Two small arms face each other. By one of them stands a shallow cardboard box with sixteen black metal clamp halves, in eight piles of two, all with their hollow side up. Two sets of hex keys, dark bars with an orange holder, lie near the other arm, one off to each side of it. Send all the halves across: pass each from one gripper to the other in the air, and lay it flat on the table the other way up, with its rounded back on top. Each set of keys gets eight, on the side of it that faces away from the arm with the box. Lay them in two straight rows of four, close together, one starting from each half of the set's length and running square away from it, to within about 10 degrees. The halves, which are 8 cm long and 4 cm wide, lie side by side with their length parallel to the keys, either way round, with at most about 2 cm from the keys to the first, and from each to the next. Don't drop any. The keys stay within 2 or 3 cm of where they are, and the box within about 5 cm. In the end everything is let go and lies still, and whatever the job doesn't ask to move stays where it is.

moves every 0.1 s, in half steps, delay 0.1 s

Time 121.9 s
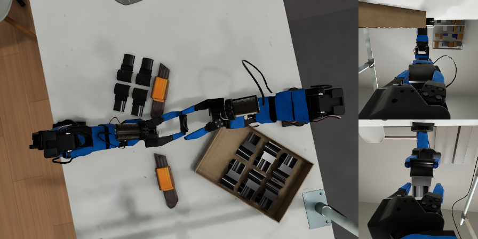C589 R500637254400497492492498600049 L503647252599500513513499401041

R544532474513488466500 L455508528491488519490
R554536461519480454500 L443516542483478532490
R566536453529472444500 L428526552473470547490
R574542448534464432500 L419530559468462556490
R582544449539458427500 L407536555461456561490
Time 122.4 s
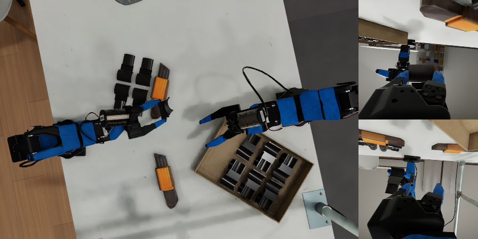C589 R513646247411541481475491597049 L488652262590533528532490406041

R590546455544452422500 L396538547452448564490
R592548467548450424500 L396532535449444559490
R590548477549448426500 L396530523449442557490
R583546488546452432500 L402530508448442553490
R570538494541456443500 L412530495448444549490
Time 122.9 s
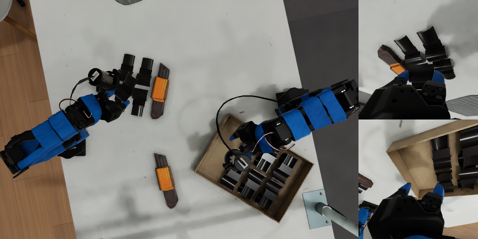C589 R536659238468593483432490573049 L459663270536588530580487442041

R553528500530466458500 L429526490456454540490
R538522502523474469500 L443522488463460533490
R520512501513486482500 L463514491475474521490
R510506499505492493500 L477510493484484512490
R504502501503494496500 L490504497493492505490
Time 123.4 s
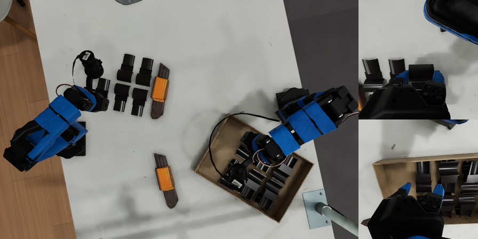C589 R546665237498600499417498556049 L443669267500600504597501477041

R506504501503494496500 L496502499
R506504501503496496500
R504504501
R504502501
hold
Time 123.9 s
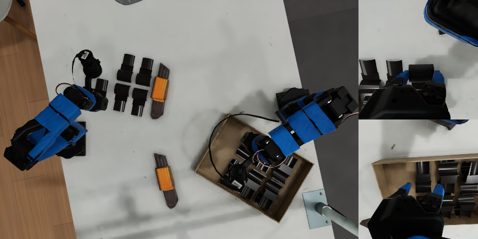C589 R546665237498600500417499556049 L442669266498600502598502479041

hold
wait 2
R500510500 L502504498
R500520500 L502508498502502498490
R500530500 L501516496
R502540502 L499524496502500498490
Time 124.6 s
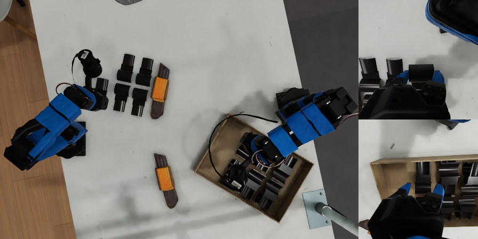C589 R546667237498600500416499555049 L442670267499600503598502479041

R504544503 L499526496
R504540503 L501526496
R506526501500500500495 L500520498
R508516499500502500495 L500514498
R507506495500502500492 L503508496500502500514
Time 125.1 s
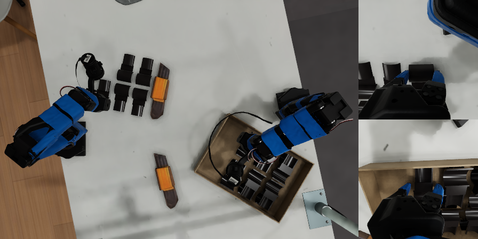C589 R546676237499600500416499554047 L442675267500600504598501480041

R505502497500502502494 L503504496500502500509
R502500498500504502475 L501500496500502500506
R500500500500504500477 L499500494498500502500
R500500500500504500479 L501490496498504502500
R500498500500504500480 L502476498502506498500
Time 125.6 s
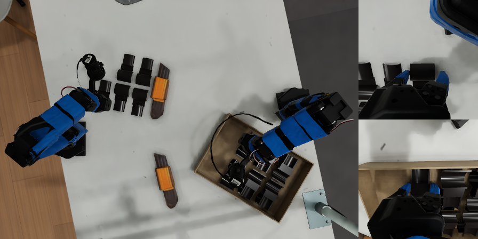C589 R548676236499600500415499552040 L442676266500600504598501479050

R498484500500504502480 L518460503514516490500
R498474500 L531446507523526481500
R496458497 L549442507535538469500
R492448497495504505490 L566444508544548460500
R479444495487512516490 L579444499549556453504
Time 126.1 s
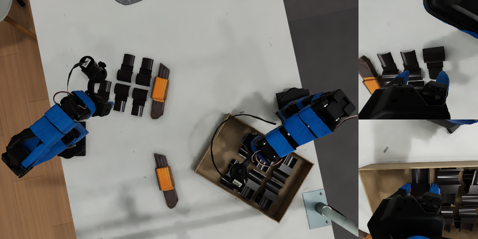C589 R548671237501600502415500553040 L450664268519596521590491458050

R465444493480520525490 L586444490552560449500
R438448493468530542490 L593440475553562443508
R418452496460540555490 L596438464553560439506
R402450508454548568490 L592440453547556438500
R398448519451552574490 L583446445541548441500
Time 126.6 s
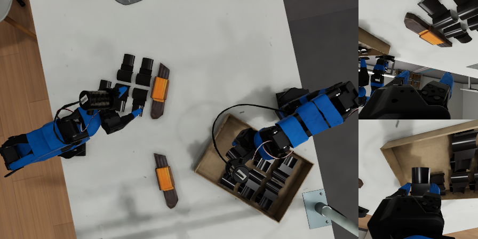C589 R534657235464591480432489572040 L477645265579551534546486412057

R395446537452552576490 L569456441534540446500
R396446547456550578490 L557464442527534453500
R407452557463544573490 L541470455519524464500
R416456560468538566490 L529472466514516472500
R440470554479528549490 L515486480506510485500
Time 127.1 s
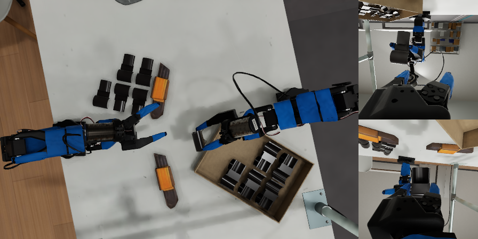C589 R507642245408533480477492597040 L493633252599504513513499401057

R457480544486520538490 L505498491
R474484526491512523490 L501502494
R488490514495506509490 L501502496
R495488507497502506490
R495488505497502506490 L501500496
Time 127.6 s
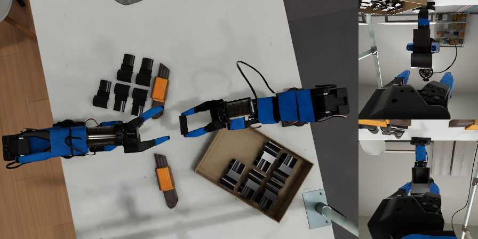C589 R500641253401512490490497599040 L495632250599499511511500401057

R495490503
R497490504
R497490504
R497488504
R497490504
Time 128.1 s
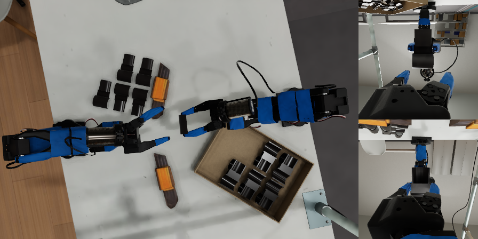C589 R500640253401511491490498599040 L495632250599499511511500401057

R500494502
hold
hold
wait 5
L506502501502500502500
L514504502
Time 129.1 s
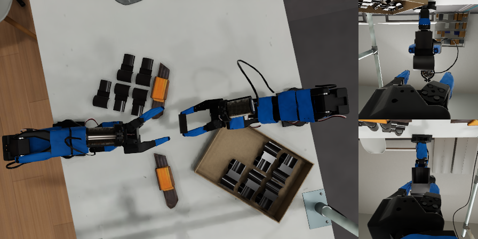C589 R500639253401510491491498600040 L495632250599499511511500401057

L524504503502500502500
L532500503
L534498505500500500500
L529498506
L517498509500496500480
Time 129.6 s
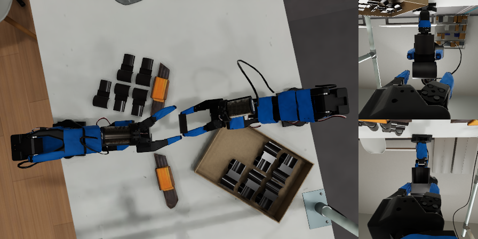C589 R500639253401510491491498600040 L501633251599502511511501401057

L506498515500494500480
L502498512500496500467
L501500506500498500477
L501500504500498500477
L501500504500498500477
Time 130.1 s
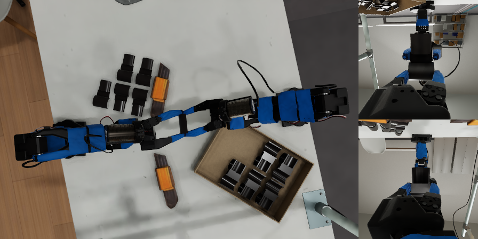C589 R500639253401510491491498600040 L504632252599501512512501401041

R500500502500500500514
R500500502502500500511 L500500502
R501500504500502500508 L498498502
R506506503 L496490501501500496490
R519514495503498490500 L485494508498496500490
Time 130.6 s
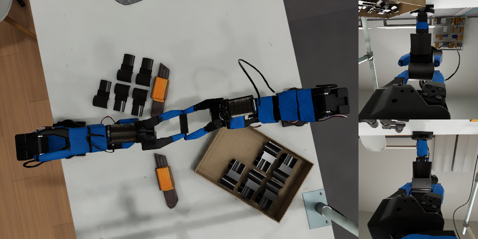C589 R499638253401508491491498600049 L504634252599503512512501401041

R528522486507492483500 L476504515497494506490
R534532465513484466500 L470514540493484519490
R534534444517474454500 L465526560487474532490
R541540427527464441500 L458538583479462545490
R549550416533456430500 L451546598474454555490
